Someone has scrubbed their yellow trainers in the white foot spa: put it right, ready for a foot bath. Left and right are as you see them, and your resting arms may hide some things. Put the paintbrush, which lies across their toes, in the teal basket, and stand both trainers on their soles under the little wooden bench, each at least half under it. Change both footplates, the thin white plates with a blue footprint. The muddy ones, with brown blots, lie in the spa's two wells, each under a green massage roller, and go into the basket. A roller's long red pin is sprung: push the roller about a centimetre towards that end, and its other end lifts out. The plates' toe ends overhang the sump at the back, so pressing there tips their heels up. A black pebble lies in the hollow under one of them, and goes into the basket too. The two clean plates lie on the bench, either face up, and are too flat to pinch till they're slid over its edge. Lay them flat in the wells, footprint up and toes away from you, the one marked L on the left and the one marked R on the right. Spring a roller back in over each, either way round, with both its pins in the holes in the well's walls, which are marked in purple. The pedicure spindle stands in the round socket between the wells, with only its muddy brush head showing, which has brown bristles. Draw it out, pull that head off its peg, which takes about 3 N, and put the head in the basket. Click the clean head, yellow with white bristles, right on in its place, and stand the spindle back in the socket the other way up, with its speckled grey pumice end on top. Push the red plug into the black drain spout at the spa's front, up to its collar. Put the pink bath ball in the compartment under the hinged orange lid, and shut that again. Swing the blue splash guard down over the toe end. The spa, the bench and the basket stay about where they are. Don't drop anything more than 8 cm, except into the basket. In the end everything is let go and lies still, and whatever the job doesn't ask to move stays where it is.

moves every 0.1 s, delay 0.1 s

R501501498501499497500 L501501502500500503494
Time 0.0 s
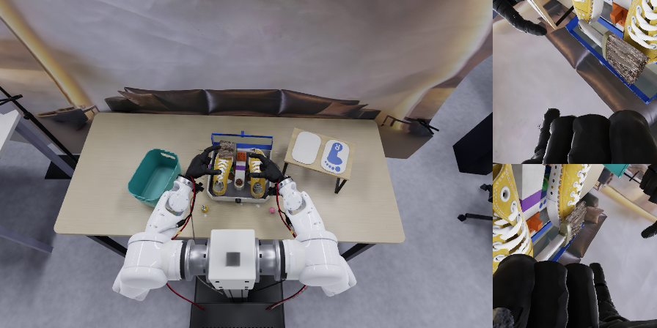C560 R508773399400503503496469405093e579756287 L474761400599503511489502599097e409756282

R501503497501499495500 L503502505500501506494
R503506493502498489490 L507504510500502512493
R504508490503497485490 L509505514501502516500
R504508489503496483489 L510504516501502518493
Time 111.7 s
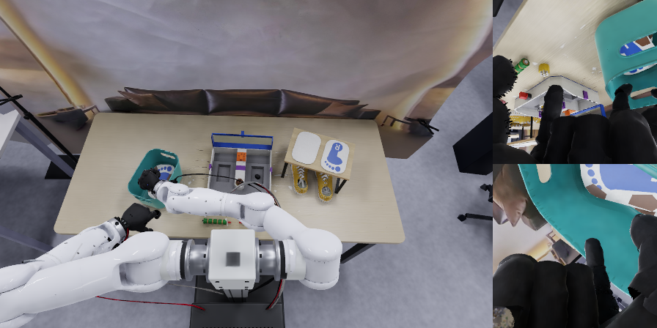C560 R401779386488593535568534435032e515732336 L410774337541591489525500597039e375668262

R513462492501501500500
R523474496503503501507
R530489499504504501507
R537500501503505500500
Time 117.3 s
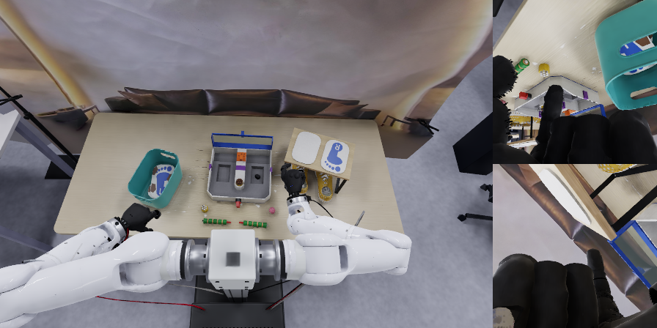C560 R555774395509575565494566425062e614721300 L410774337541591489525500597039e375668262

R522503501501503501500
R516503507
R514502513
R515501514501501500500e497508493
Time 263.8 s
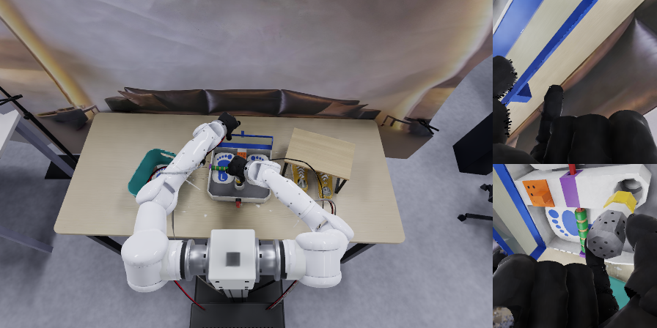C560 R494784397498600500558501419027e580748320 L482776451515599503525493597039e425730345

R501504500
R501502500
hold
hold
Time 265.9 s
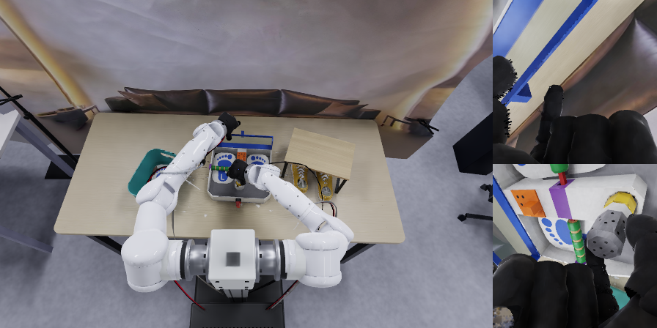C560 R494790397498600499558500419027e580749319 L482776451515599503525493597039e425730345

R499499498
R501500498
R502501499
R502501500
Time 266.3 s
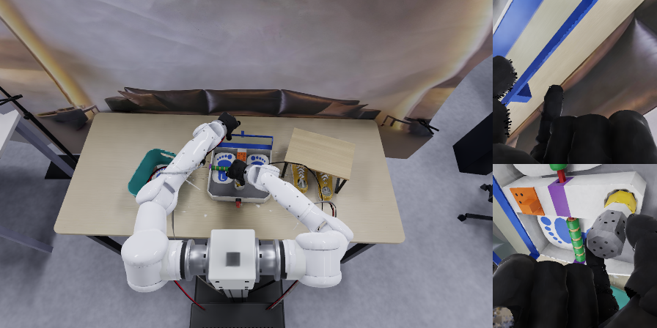C560 R494790397498600499558501419027e580749319 L482776451515599503525493597039e425730345

R501501501
hold
R501502501
R500502501
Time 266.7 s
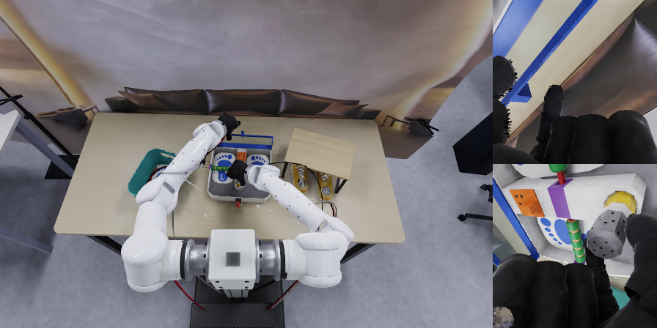C560 R494791397498600499558501419027e580749319 L482776451515599503525493597039e425730345

R500503500
hold
hold
hold
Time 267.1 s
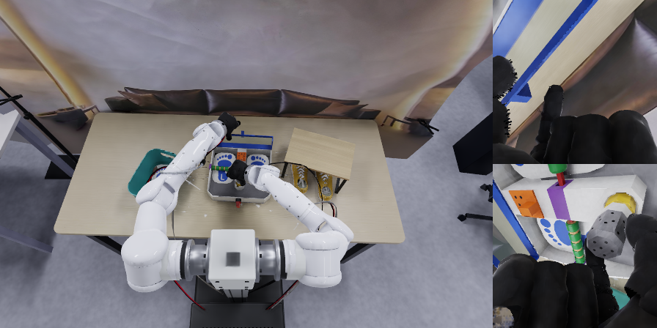C560 R494791397498600500558501419027e580749319 L482776451515599503525493597039e425730345

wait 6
R500501500500500499507
R500503500
R500505500
R500506501
R500508500
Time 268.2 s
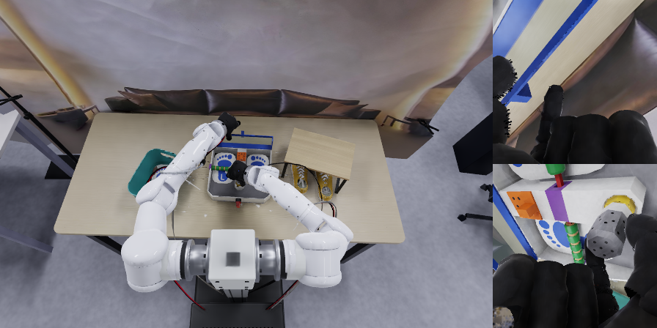C560 R494793397499600500558500419027e579749319 L482776451515599503525493597039e425730345

R500510500
R500511500
R500511499
R501509499
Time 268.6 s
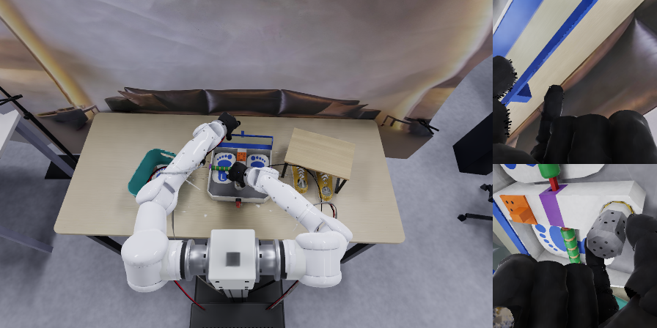C560 R494796397499600500558500419027e579750318 L482776451515599503525493597039e425730345

R501507499
R500504500500500500518
R500502500500500500518
R500500500500500500509
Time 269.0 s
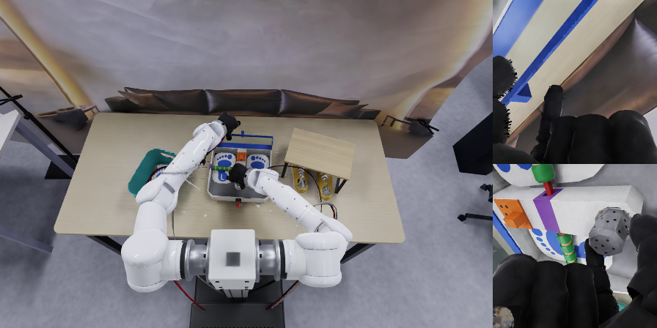C560 R494799397499600500558500419034e579750318 L482776451515599503525493597039e425730345

hold
hold
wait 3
R500496500
R500492500
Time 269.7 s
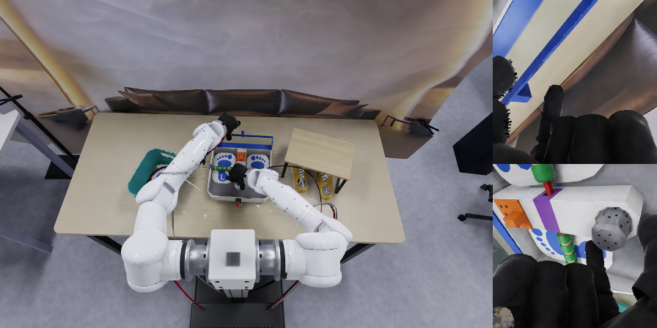C560 R494799397499600500558500419038e579750318 L482776451515599503525493597039e425730345

R500483500
R501477501
R500478503
R500484503
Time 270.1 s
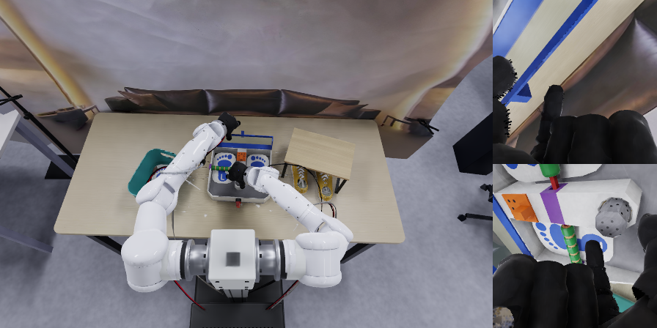C560 R494793396499600499558500419038e579749318 L482776451515599503525493597039e425730345

R500492502
R501496502
R501498501
R501498501
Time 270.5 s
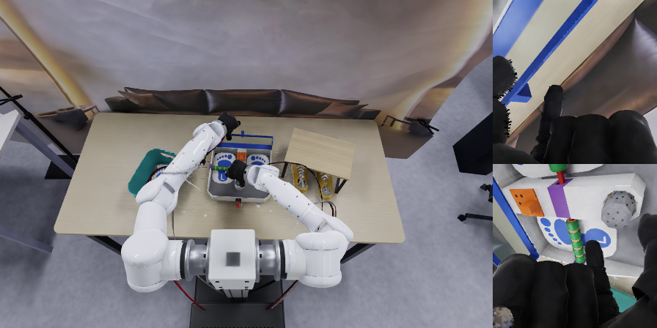C560 R494790397499600499558500419038e580749319 L482776451515599503525493597039e425730345

R501498501
R501498501
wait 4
R503498494499501501500 L501507500
R507497487499502502500 L501515500
R513497477498504503500 L501521498
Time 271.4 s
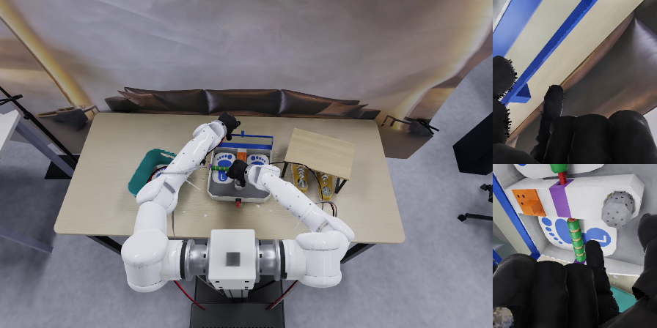C560 R495789396498600499558500418038e581749318 L482777451515599504525492596039e425730345

R517496469497505504500 L500522497
R516496470498505504500 L500519497
R516496470498504503500 L500509490
R517496468497504504500 L499501483
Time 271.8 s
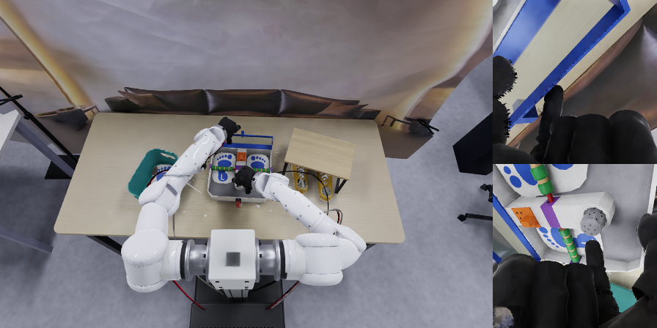C560 R501787385493600497552501415038e590747308 L482784450515599504525493597039e426732344

R518496468497505504500 L500497480
R518497467498505503500 L500498478
R518497466498504503500 L500499477
R516498469497503503500 L500500479
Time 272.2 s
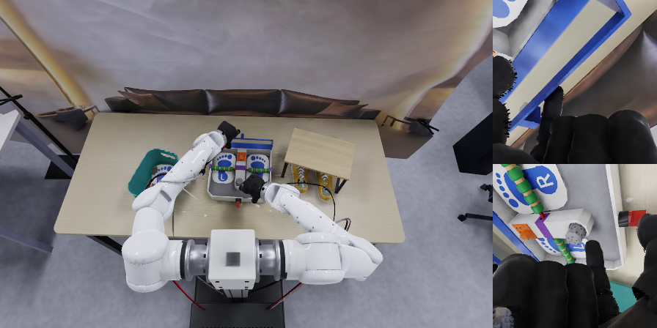C560 R509784374488599495546501411038e599742298 L482783443514599504525492597040e420736339

R513499476498503502500 L500504476
R511499481499502502500 L499507472
R506500488 L499512471
R503501495 L499516472
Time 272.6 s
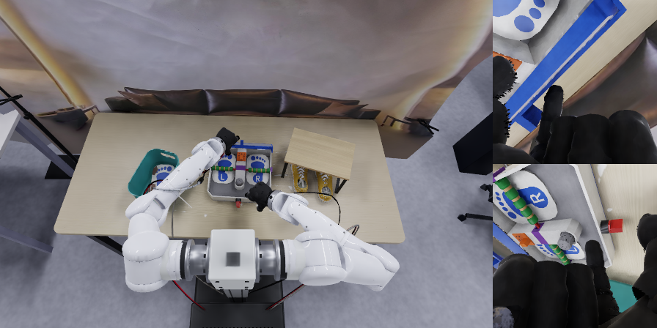C560 R514783365485599493544500410038e606735291 L481784434515599504525492597040e414739334

L500520475
L500524477
L500520483
L500517489
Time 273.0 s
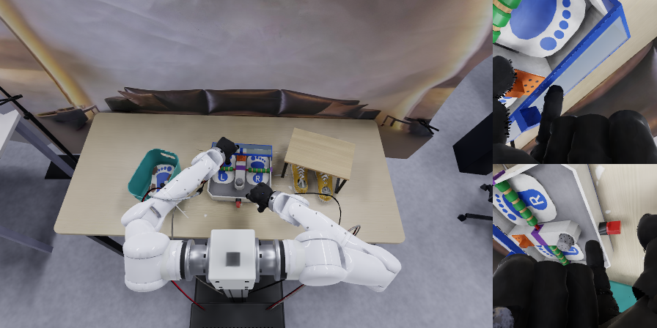C560 R515783365485599493544500410038e607734290 L481790426515599504525492597040e411743328

L500512494
L500510495
L500507497
L500505498
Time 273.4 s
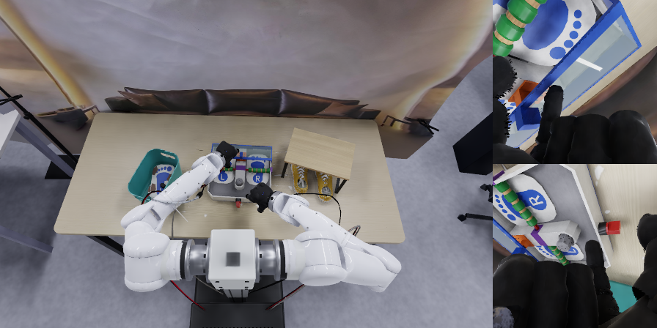C560 R515783364485599493544500410038e607734290 L481793424515599504525492596040e411744326

L500505498
L500505498
L500501498
L500496498
L500491498
L500487500
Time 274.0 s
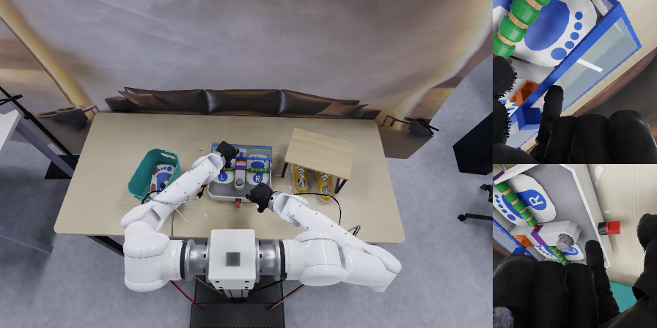C560 R515783364485599493544500410038e607734290 L481793423515599503525493597040e410743326

L500487501
L500489500
L500491500
L501492501
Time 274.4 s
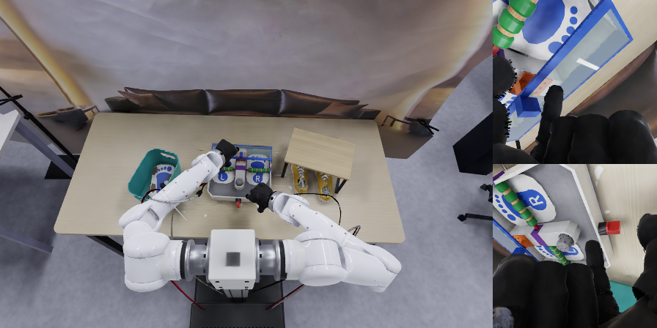C560 R515783364485599493544500410038e607734290 L481788423515599503525493597040e409743327

L501492501
L500491501
L500493501
L500497501
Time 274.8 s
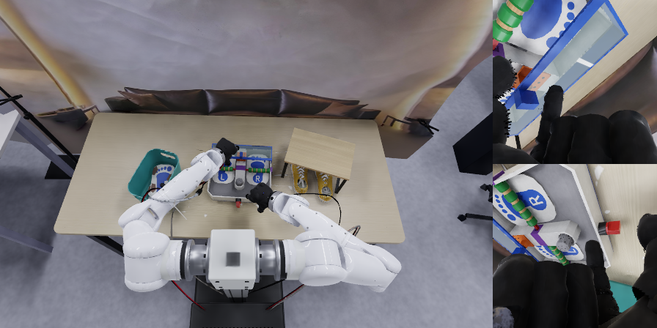C560 R515783364485599493544500410038e607734290 L481786423515599503525493597040e409742327

hold
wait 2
L494497496499500499500
L488494493
L477490489499500499500
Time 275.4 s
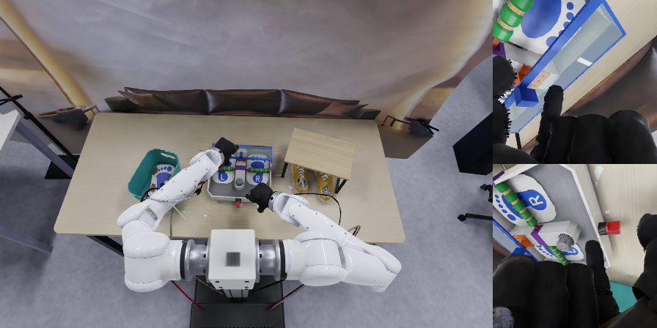C560 R515783364484599493544500410039e607734290 L480784422516599503525493597040e407742326

L472488484498500498500
L471489485
L473489485499500499500
L472488483498501498500
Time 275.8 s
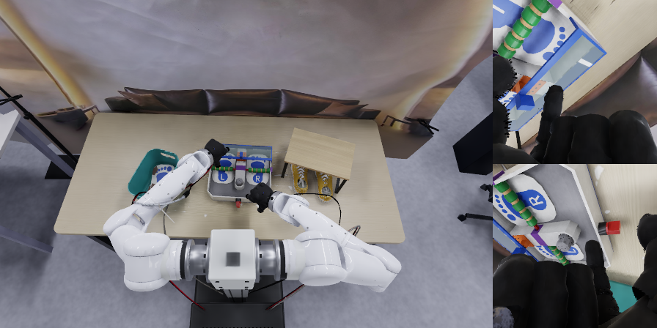C560 R515783364484599493544500410039e607734290 L470780416518598501525495597040e398739320

L469487484
L469487485499500499500
L470487483499500499500
L469487484499499499500
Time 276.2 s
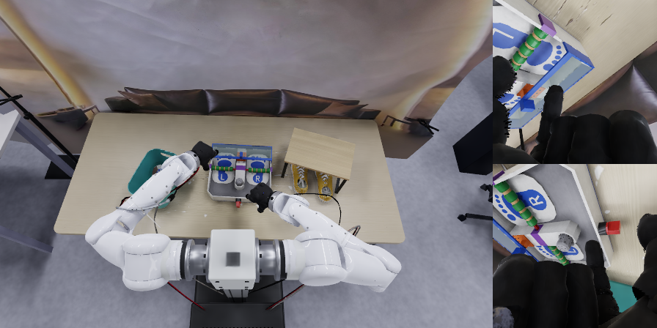C560 R515783364484599493544500410039e607734290 L458775409520598498525496597040e387734312

L470487483498500498500
L470487483
L469487485499500499500
L481493490
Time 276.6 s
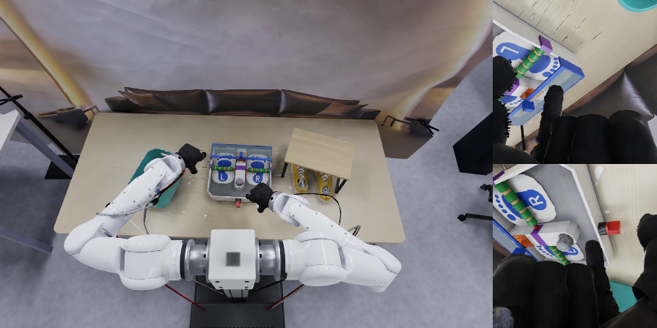C560 R515783364484599493544500410039e607734290 L446770402523597496525498597040e378726304

L483494492
L484493489499500499500
L481493491
L485495492
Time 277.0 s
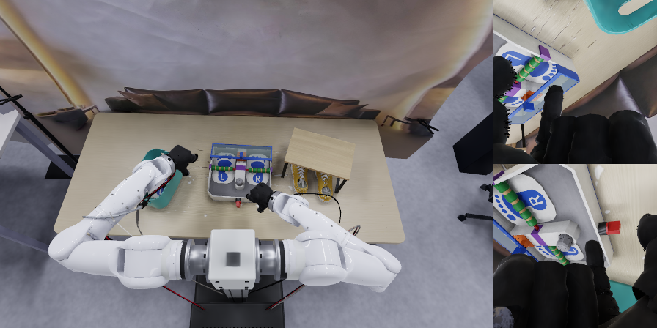C560 R515783364484599493544500410039e607734290 L439767398524597495525499597040e373718299

L489496493499500500500
L492497495
L493497496
L494497496
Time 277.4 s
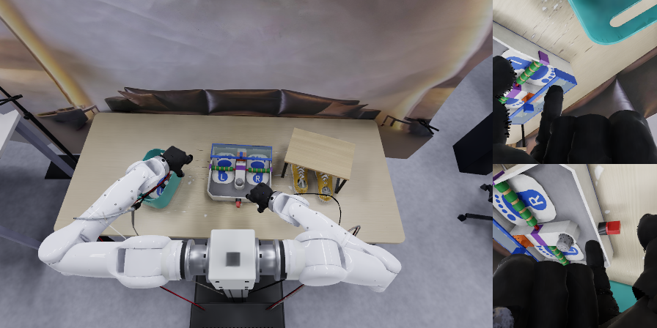C560 R515783364484599493544500410039e607734290 L435765396524597494525499597040e371713295

L494498496499500499500
L494498496
L493498497
L496498498
